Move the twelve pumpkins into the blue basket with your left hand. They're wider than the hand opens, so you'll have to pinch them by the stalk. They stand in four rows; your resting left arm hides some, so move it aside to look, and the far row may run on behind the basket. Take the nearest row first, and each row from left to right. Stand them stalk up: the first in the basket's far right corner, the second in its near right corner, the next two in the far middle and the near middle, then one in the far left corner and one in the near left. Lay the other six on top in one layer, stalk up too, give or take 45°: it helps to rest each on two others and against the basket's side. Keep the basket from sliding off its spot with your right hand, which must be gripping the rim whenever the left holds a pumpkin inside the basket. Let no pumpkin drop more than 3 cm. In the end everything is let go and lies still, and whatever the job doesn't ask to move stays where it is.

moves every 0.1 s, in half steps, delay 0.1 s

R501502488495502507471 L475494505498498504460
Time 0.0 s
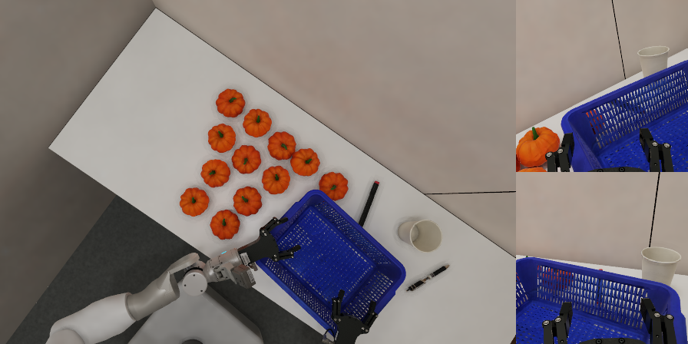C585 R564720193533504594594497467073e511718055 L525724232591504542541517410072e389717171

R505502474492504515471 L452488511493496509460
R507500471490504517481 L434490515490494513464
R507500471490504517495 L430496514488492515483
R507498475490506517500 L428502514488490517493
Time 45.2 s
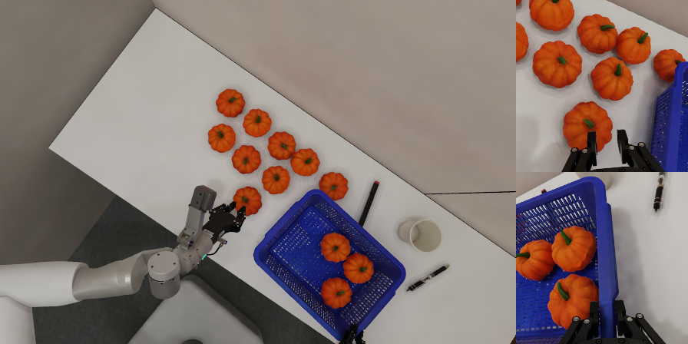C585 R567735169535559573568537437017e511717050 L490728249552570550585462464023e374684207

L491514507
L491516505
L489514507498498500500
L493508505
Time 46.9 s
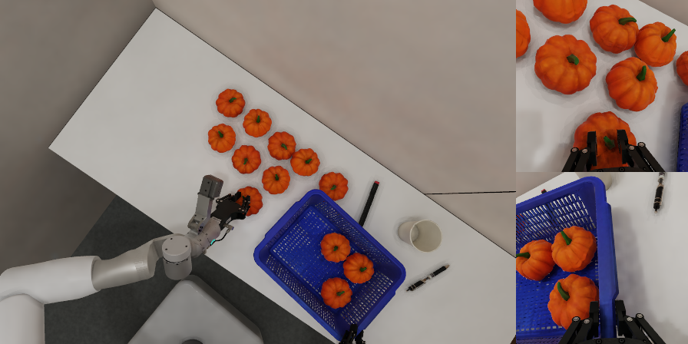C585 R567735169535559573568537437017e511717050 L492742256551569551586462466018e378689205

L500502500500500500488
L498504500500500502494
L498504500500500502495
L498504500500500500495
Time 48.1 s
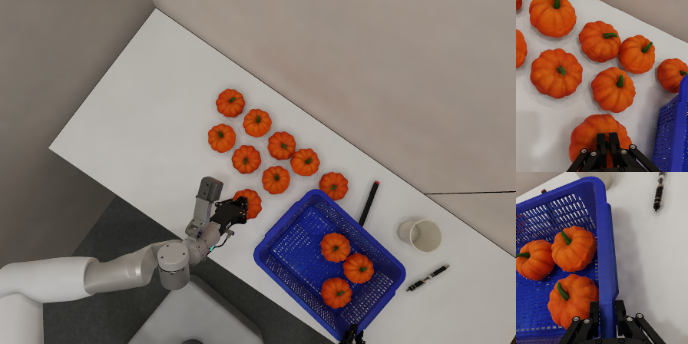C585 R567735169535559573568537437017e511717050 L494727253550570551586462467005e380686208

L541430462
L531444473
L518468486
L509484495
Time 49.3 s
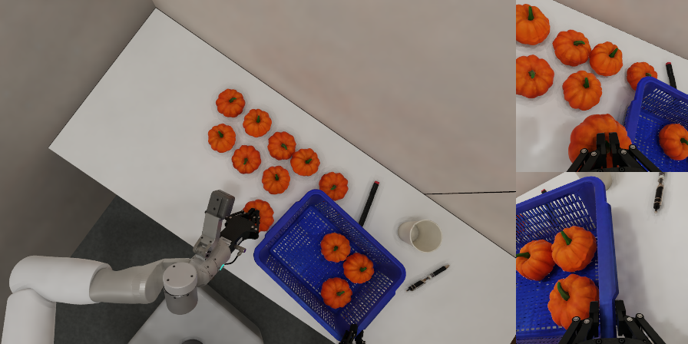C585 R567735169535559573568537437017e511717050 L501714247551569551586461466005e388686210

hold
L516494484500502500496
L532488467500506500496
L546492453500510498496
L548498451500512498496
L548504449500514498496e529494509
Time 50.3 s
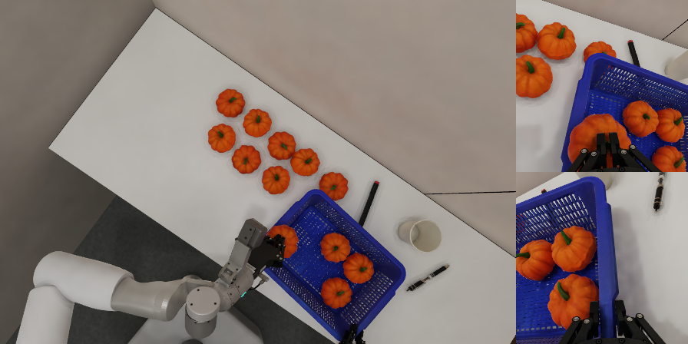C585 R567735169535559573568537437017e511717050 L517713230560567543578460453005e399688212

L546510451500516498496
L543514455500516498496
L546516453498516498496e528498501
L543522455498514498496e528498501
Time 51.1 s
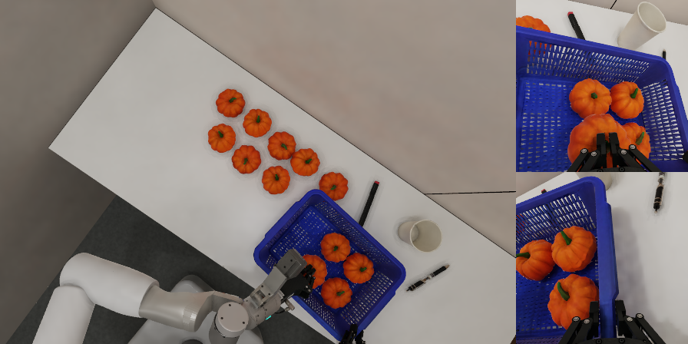C585 R567735169535559573568537437017e511717050 L537719210571564527564456436005e410690210

L523562474500510500496
L508546487
L500540496
L500542500
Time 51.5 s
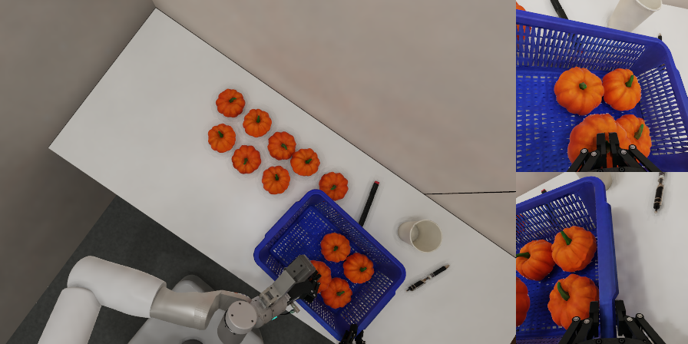C585 R567735169535559573568537437017e511717050 L541728206573564523559456432005e412692208

L498548498498502502496
L498532498
L496528502
L498526502
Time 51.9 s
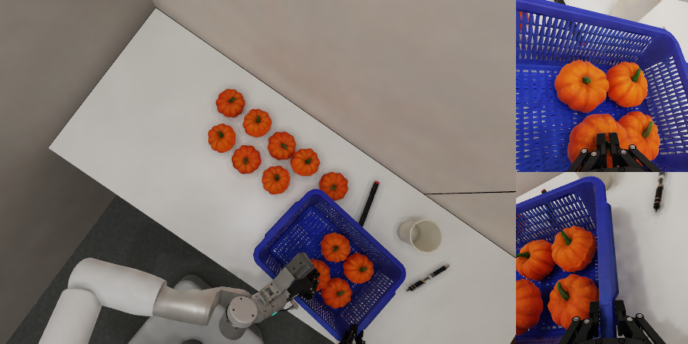C585 R567735169535559573568537437017e511717050 L541734205574564522558456432005e412694207

L498526502
L498522500
L496520500
L498518500
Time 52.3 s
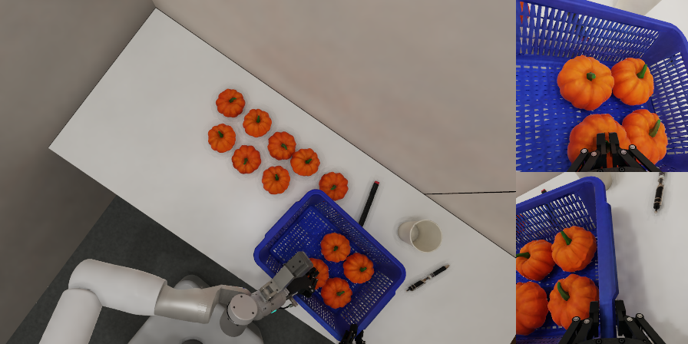C585 R567735169535559573568537437017e511717050 L541738206574564522559456432005e412695206

L498520502
L498518502e497512490
L498512500500498500520e497510492
L498506498500498500520
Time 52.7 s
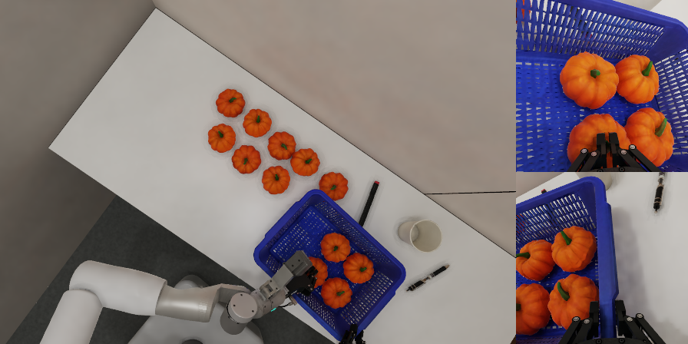C585 R567735169535559573568537437017e511717050 L541740206574564522559456432006e411696205

L498504500500500500515
L498504500
L496506500
L496506502
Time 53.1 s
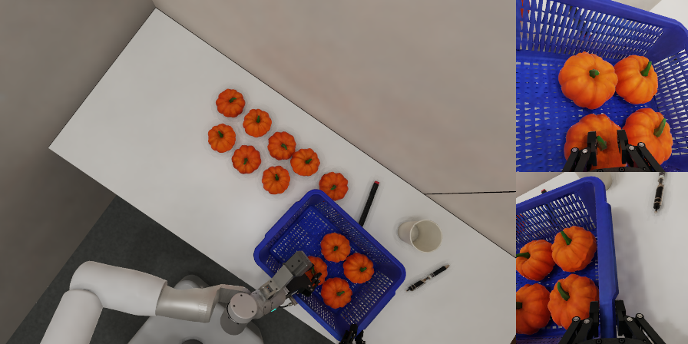C585 R567735169535559573568537437017e511717050 L541740206574564522559456432023e411696205

L496506500
L496506500
L498506500
L498506500
L496506500
L496506500
L498506500
L498506500
L496506500
L496506500
L498506500
L498506500
L496506500
L496506500
L498486500
L496466500
L490434515502498500500
L483420526504496502500
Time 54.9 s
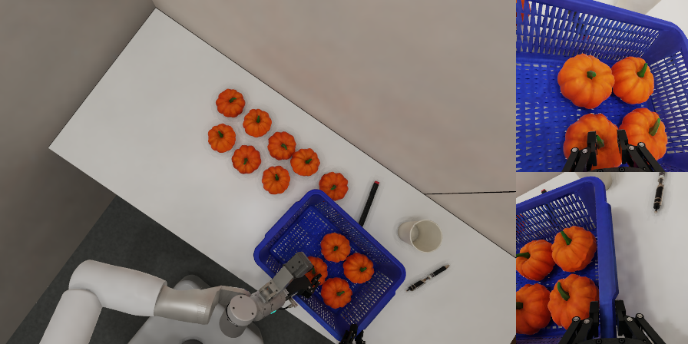C585 R567735169535559573568537437017e511717050 L540736206573565522559456432023e411695206

L475432541506496503500
L468452549508496503500
L459474558507494505500
L459482558507496505500
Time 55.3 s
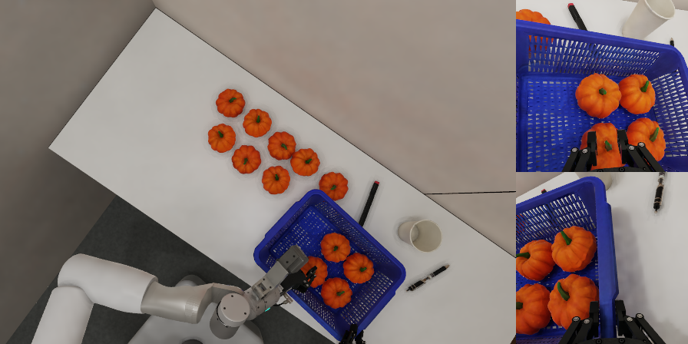C585 R567735169535559573568537437017e511717050 L534724214570566527562461433023e408690210

L457494562507494507500
L457498560507494507500e467494504
L455502557507494507500e468494502
L453506559505494509500
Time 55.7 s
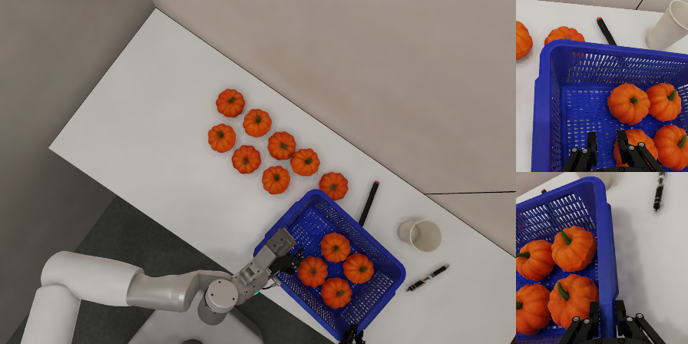C585 R567735169535559573568537437017e511717050 L526722226566567533566467433023e401687212

L455508559505494509500
L457506564507492509500
L455508563507492511500
L455506563507492511500
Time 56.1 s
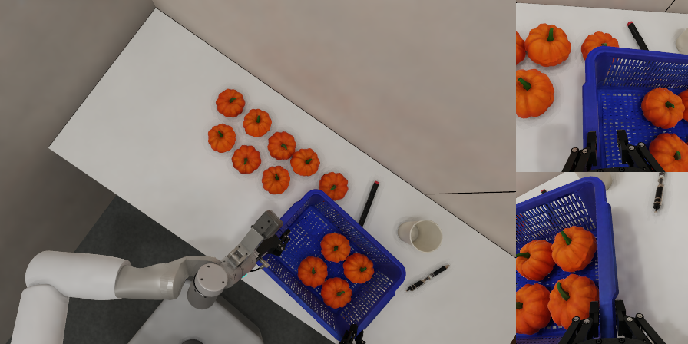C585 R567735169535559573568537437017e511717050 L517724237561570538571474434023e395684213

L455506563507492509500
L455508563507494509500
L453508563505494511500
L453506563505492511500
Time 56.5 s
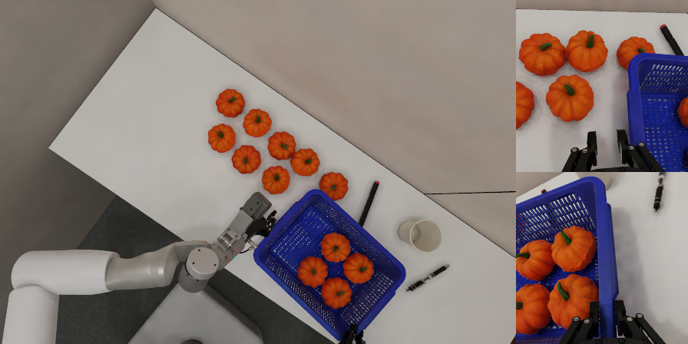C585 R567735169535559573568537437017e511717050 L508725249554572544575482436023e391681214

L455506563505492511500e486496498
L455506561505494511500e488498499
L453510561503492510500
L451510561503492510500
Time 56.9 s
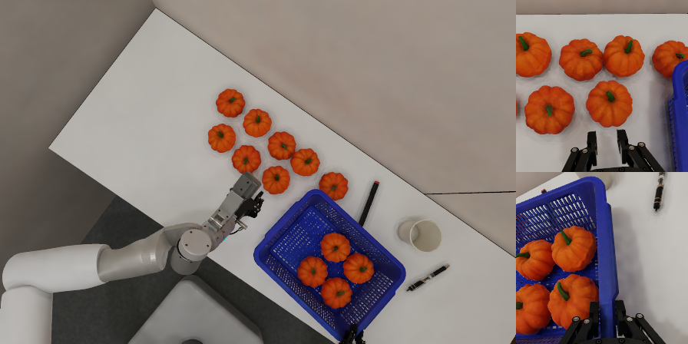C585 R567735169535559573568537437017e511717050 L500726261547574548579490439023e388680214

L453506563503494508500
L453506563503494508500
L453506563503494510500
L453506561503494510500
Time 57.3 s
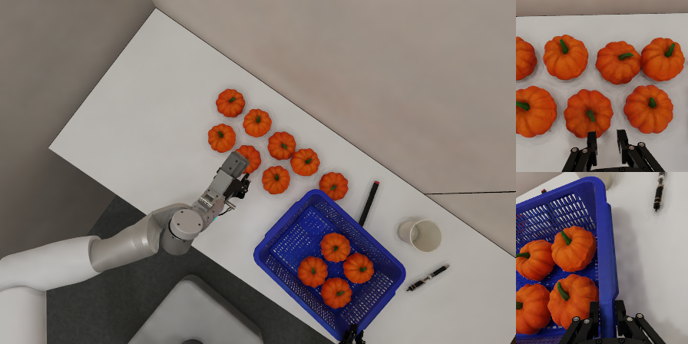C585 R567735169535559573568537437017e511717050 L491727273540576551581496442023e386677215

L453508563501494508500
L453508561501494506500
L467504539502496504500
L472506531500498504500
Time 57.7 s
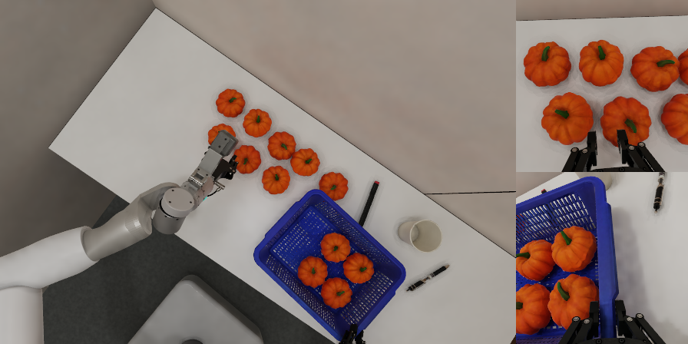C585 R567735169535559573568537437017e511717050 L483728284535577553583501444023e385675215

L472506535500498504500
L467504541502496504500
L479504526
L482504520
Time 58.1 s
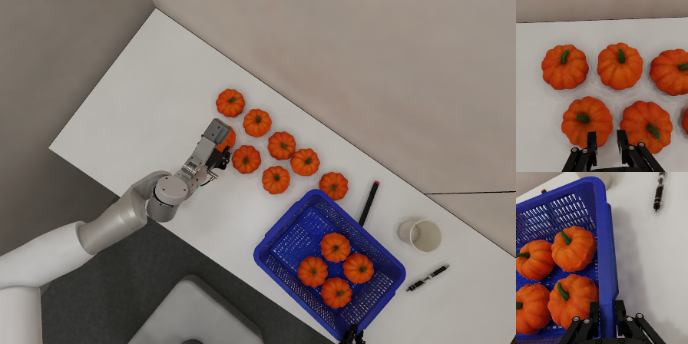C585 R567735169535559573568537437017e511717050 L478729290533578553584503445023e385674216

L482504518
L482504520500498504500
L486504517e504506498
L490502513
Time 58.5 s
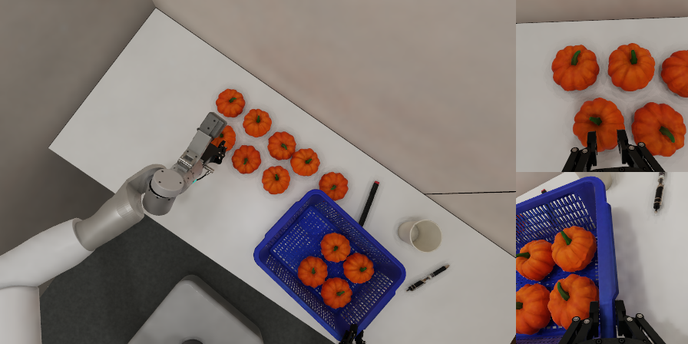C585 R567735169535559573568537437017e511717050 L475729294531579553584504445023e385673216

L489506511
L486508513
L486506513
L489504507
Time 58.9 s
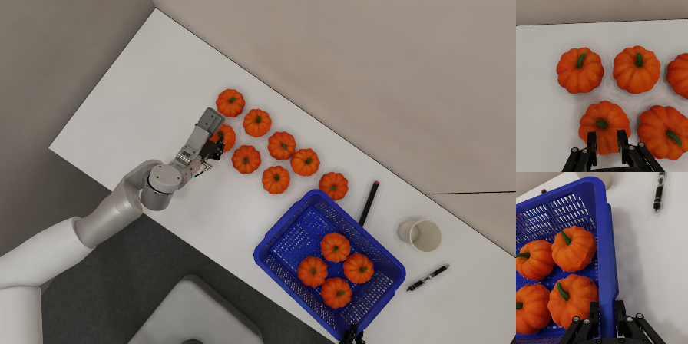C585 R567735169535559573568537437017e511717050 L474730296532579553584503445023e385674216

L494502503
L496502502
L496502502
L496502502
L496502502
L496502502
L496502502
L496502502
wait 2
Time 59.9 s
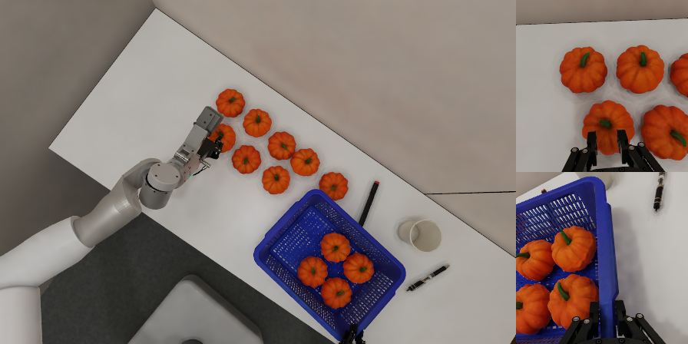C585 R567735169535559573568537437017e511717050 L473730296531579553584504446023e385674216

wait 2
L507526509504498502500
L512550517506498503500
L515558512504498502500
L509548513
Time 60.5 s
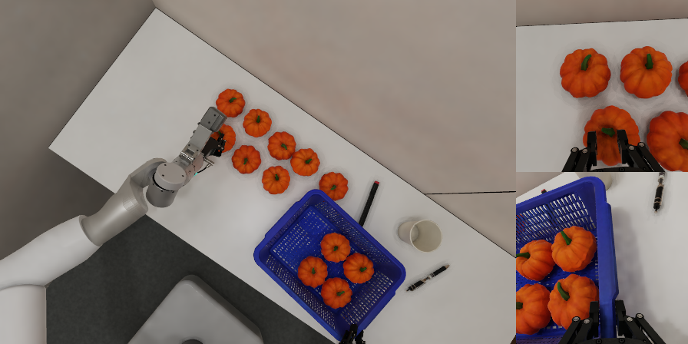C585 R567735169535559573568537437017e511717050 L474735299529577556584507447023e388676216

L509534509
L507524507
L506516505
L506510503
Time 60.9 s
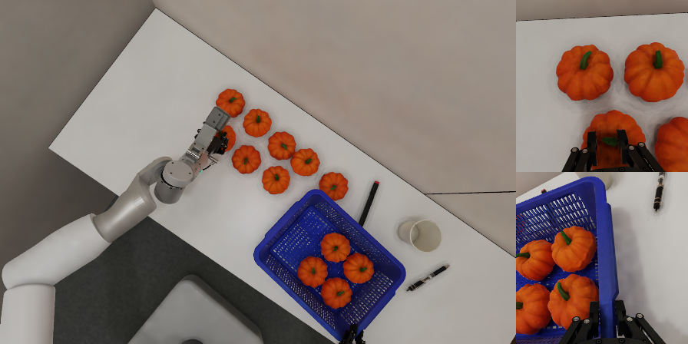C585 R567735169535559573568537437017e511717050 L476742301528577557585507447023e391678216

L504506500500500500476
L502504498500500500476
L500504498500500500488
L498508498500500502492
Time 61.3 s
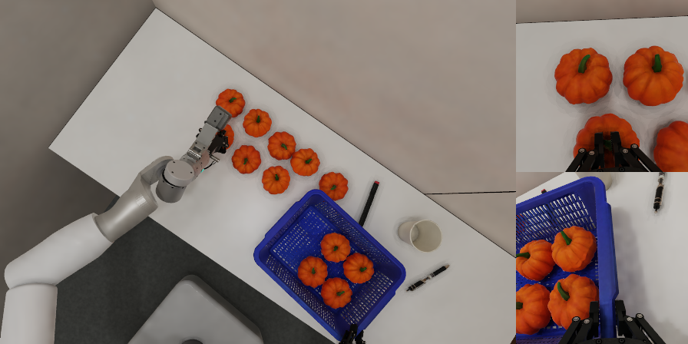C585 R567735169535559573568537437017e511717050 L477742302529577557585507447008e392678216

L498508496500500502493
L498508496500500502494
L498508496500500502494
L498498496
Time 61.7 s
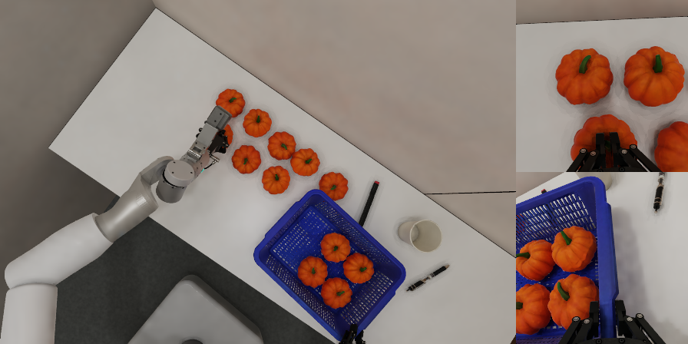C585 R567735169535559573568537437017e511717050 L476742302529577558585508448006e392678216

L499486494
L503464494
L508444497
L524424485
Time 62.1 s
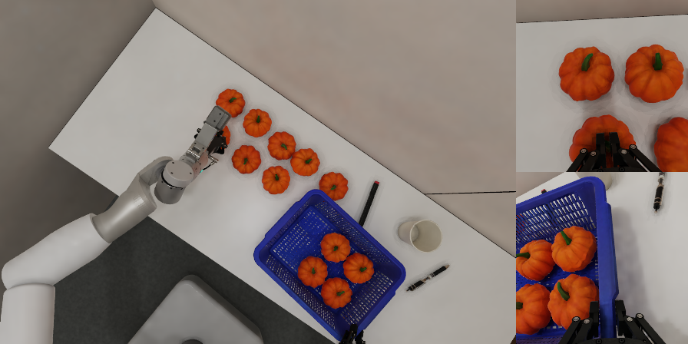C585 R567735169535559573568537437017e511717050 L476738301527577557585509448006e392677216

L533414472
L540424470
L535442476
L522470484
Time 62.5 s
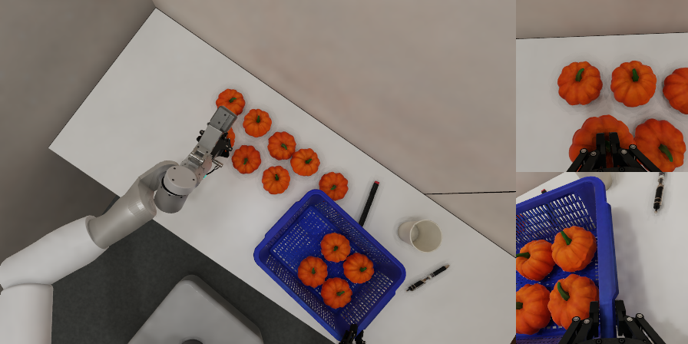C585 R567735169535559573568537437017e511717050 L480724297527577557585509448006e392674217

L513486493
L504496498
L504496498
L504496498
L504496498
L504498498
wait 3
L520494480498504498495
L538490464498506498495
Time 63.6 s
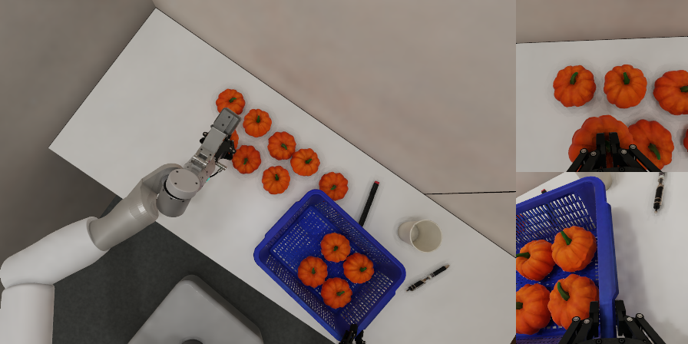C585 R567735169535559573568537437017e511717050 L483721295528577557585508447005e393674217

L550488453500508498495
L552488452500508498495
L552488452498510496495
L552490452498510496495
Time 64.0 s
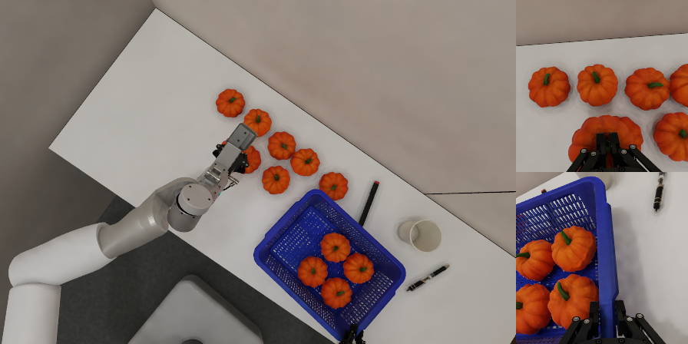C585 R567735169535559573568537437017e511717050 L492719286533577555582506443005e396675218

L550488453500510498495
L554486450500512498495
L552488450498512498495
L552488452498512498495
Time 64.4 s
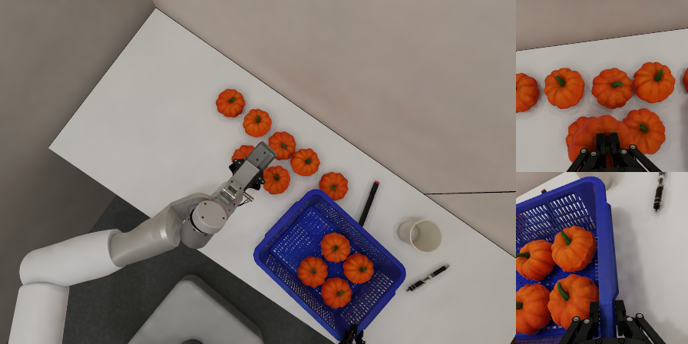C585 R567735169535559573568537437017e511717050 L503717276538577552577504437005e400676218

L552488452498514496495
L550488451498514496495
L550490451498514498495
L552490450498514498495
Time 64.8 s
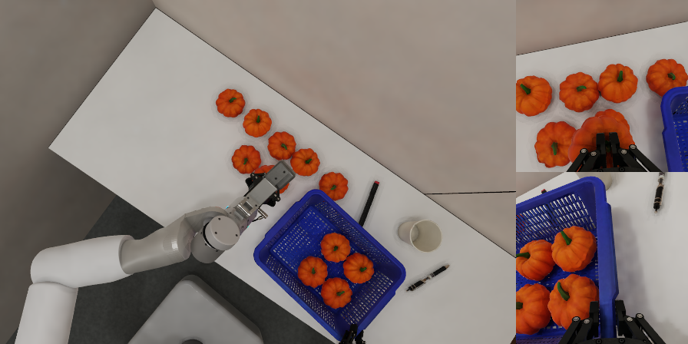C585 R567735169535559573568537437017e511717050 L513714266545576547571502430005e405677217

L552488452498514498495
L550488451498514498495
L550490451498514498495
L550494453498512498495
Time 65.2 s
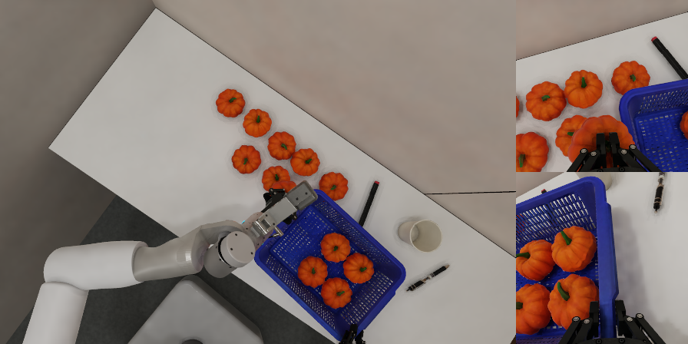C585 R567735169535559573568537437017e511717050 L524711255551576541563500423005e411676217

L549498455498512498495
L550504453498512498495e530488499
L547516455498512500495e528490497
L545524459498510500495
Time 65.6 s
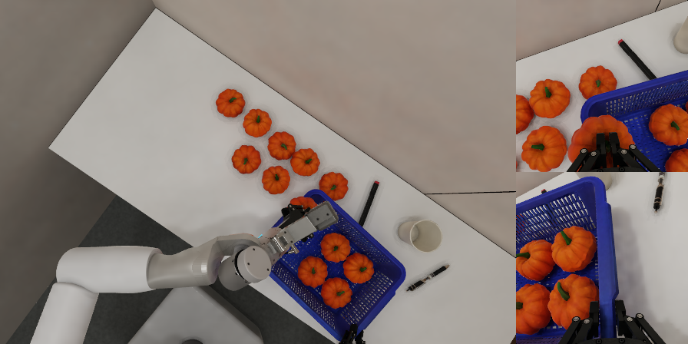C585 R567735169535559573568537437017e511717050 L534711245556575535556497417005e417676216

L538538464498508498495
L534552468498508498495
L521570476496508502495
L514572483496508502495
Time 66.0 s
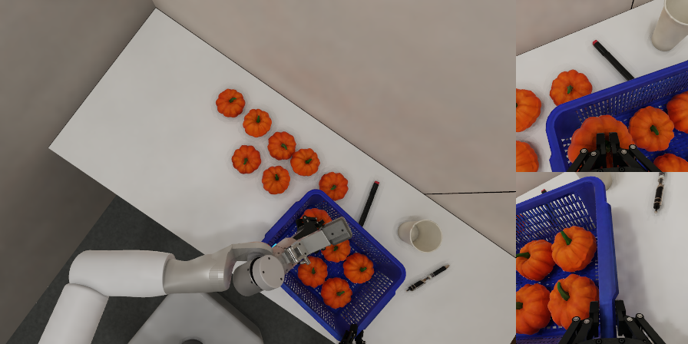C585 R567735169535559573568537437017e511717050 L543719238560575530549495413005e422677215

L502548496
L498542500
L500544502
L496550500500502502495
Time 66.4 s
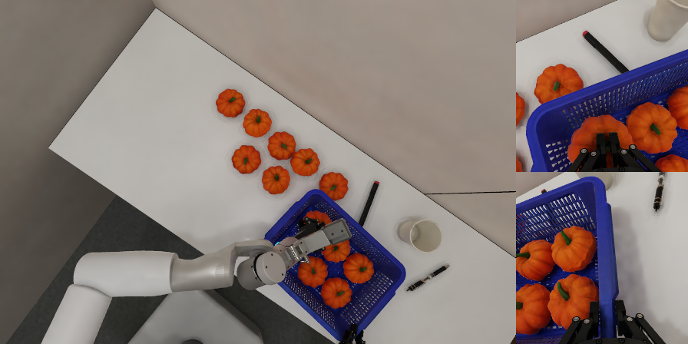C585 R567735169535559573568537437017e511717050 L544728236560575528547495412005e423680213

L498534500
L498526502
L498526502
L496528502
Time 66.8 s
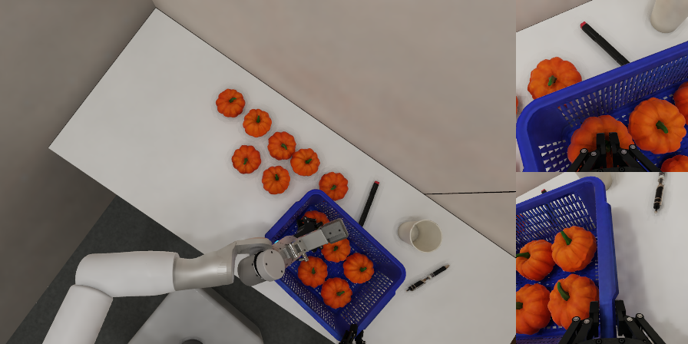C585 R567735169535559573568537437017e511717050 L544734236560575527546495411005e423681213

L498524502
L498520500
L498520500
L498520502
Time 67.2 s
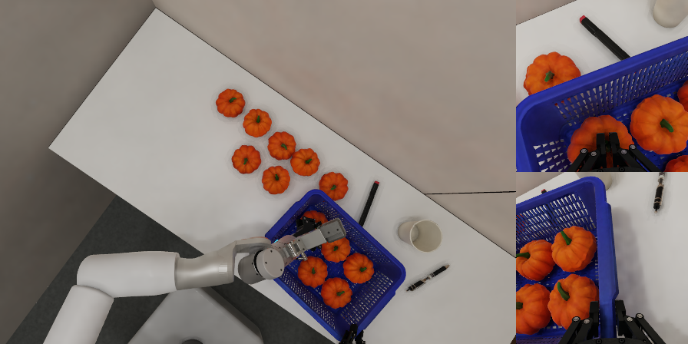C585 R567735169535559573568537437017e511717050 L544737236560575527546495411005e423682212

L498518502
L498512502498498500519
L498508502498498500519
L498504502500500500515
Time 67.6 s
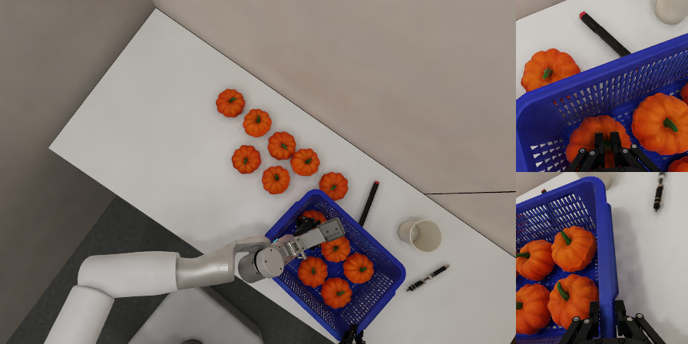C585 R567735169535559573568537437017e511717050 L544739236560575527546494411014e423683212

L498504502
L498504502
L498504502
L498504502
L498504502
L498504502
L498504502
L498504502
L498504502
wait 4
L498482500
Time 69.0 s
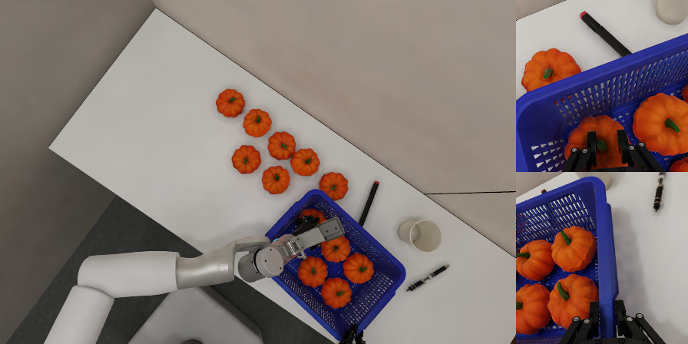C585 R567735169535559573568537437017e511717050 L544740236560575527546495411023e423683212

L498462500
L491436509500498498500
L482418520500494498500
L464434534502492498500
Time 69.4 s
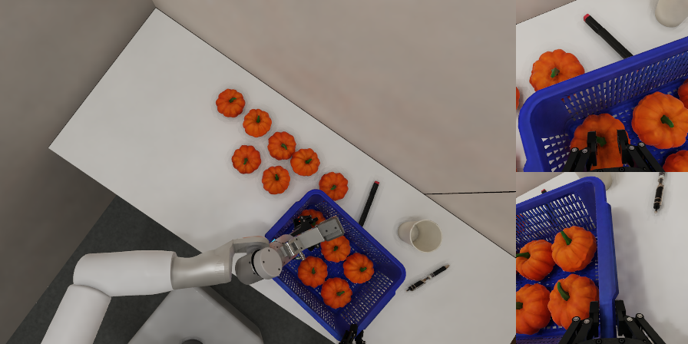C585 R567735169535559573568537437017e511717050 L541733237559576527548494412023e421681213

L458454537502492498500
L449476541500490500500
L449484539500488500500
L447492540500486500500
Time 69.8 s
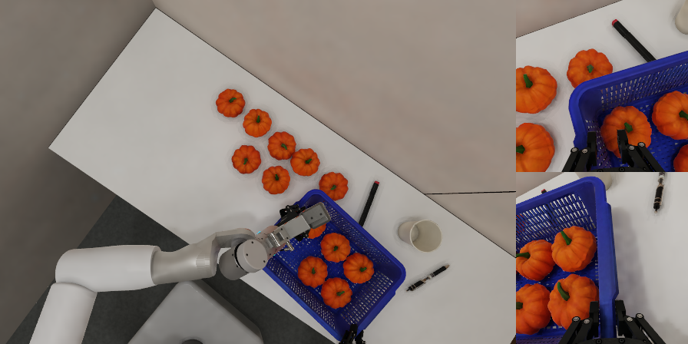C585 R567735169535559573568537437017e511717050 L532726245556576531554495416023e413679216

L449494541500486500500
L447496540500486500500
L447498540500486500500e466510496
L447500540500486500500e466510494
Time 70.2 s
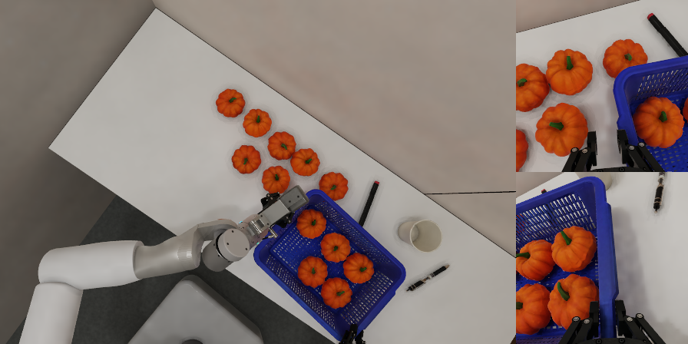C585 R567735169535559573568537437017e511717050 L520727254552577537563495422023e405679216

L449502539500486500500
L449500541500486500500
L447500540500486500500
L447500540500488500500
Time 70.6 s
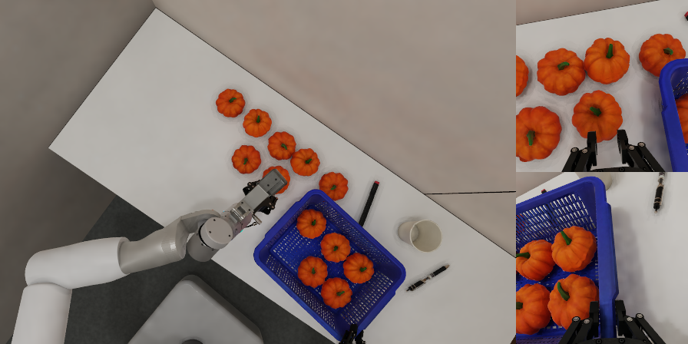C585 R567735169535559573568537437017e511717050 L509729262547578542570495429023e398680216

L449500539500488500500
L471496525500492500500
L475496521500496500500
L471496523500496500500
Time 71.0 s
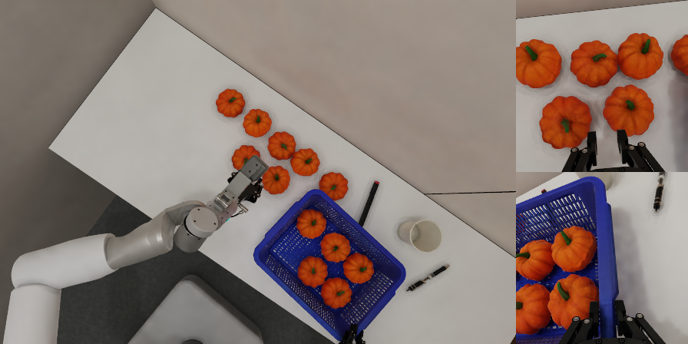C585 R567735169535559573568537437017e511717050 L500730269543578544575496434023e393679215

L467498528500494500500
L482498516
L484498514500496500500
L484496514
